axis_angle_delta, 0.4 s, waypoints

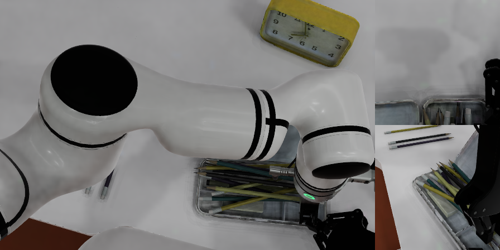R 249 -151 25, 29 69 -67, 92 -39 0, 0. L 278 -131 40, 2 -16 -99, -99 -12 0, 12. Camera 109 9 752, 32 8 -94, 25 -97 0

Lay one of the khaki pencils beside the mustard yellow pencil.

right position: 0.0 0.0 0.0; rotation: -0.79 0.52 -0.33 0.1
left position: 0.0 -0.1 -0.1; rotation: 0.01 -0.36 -0.93 0.2; gripper: 0.0
